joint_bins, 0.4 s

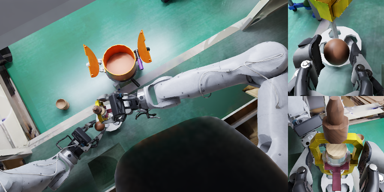R joints 1 -59 -31 -104 -18 -2 -19, 344 125 244, 13 98 -18, 99 -13 0, 79. L joints -3 -49 79 -97 18 17 64, 314 174 97, 45 -84 -30, -89 -43 -13, 43. Camera 192 19 1037, 18 -7 -98, -37 -93 0

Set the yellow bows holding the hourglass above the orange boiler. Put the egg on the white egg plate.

128 128 128 128 128 128 128 128 132 124 126 130 129 131 129 76
